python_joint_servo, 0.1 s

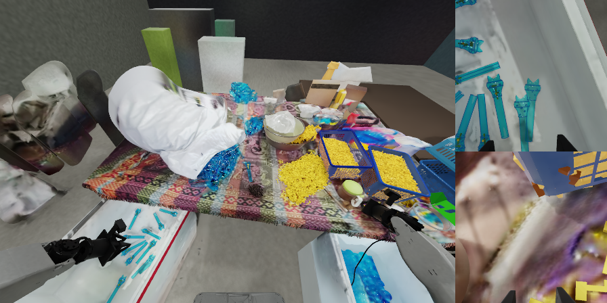R joints 23 -37 -17 100 -70 -32 -27, 479 -588 19, 67 -25 -70, -52 -83 -20, 22. L joints 30 96 -83 -109 56 8 12, 326 481 1, 35 -31 -88, -66 -75 0, 35. Torso joints -371. Base. Camera 161 59 715, 69 0 -72, 0 -100 0
right.servo_j([0.394, -0.651, -0.288, 1.737, -1.227, -0.558, -0.478])
right.gripper.move(0.022)
left.servo_j([0.517, 1.677, -1.451, -1.901, 0.971, 0.143, 0.216])
left.gripper.move(0.035)
torso.move(-0.371)
base.move(0.000, 0.000, 0.000)

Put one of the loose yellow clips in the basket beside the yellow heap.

right.servo_j([0.391, -0.652, -0.285, 1.731, -1.225, -0.555, -0.473])
